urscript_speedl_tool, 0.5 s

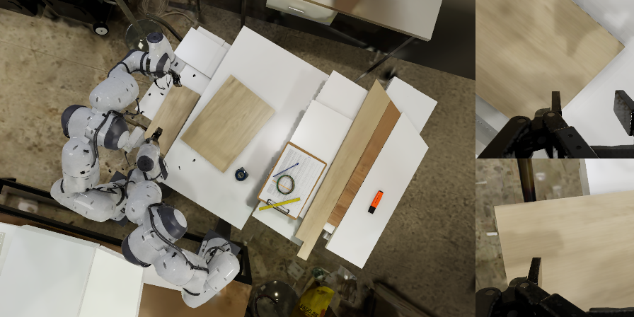R -453 1279 200, -21 85 49, 61 -28 74, 88. L -323 1291 511, 5 99 -15, -18 16 97, 51. Camera 1309, 0 100 6, 100 0 0

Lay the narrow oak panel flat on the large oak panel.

speedl(in_tool([0.000, 0.000, 0.000, 0.00, 0.00, 0.00]), a=5) # right
rq_move(0) # right
speedl(in_tool([-0.007, -0.036, -0.024, 0.13, 0.16, 0.66]), a=5) # left
rq_move(1) # left
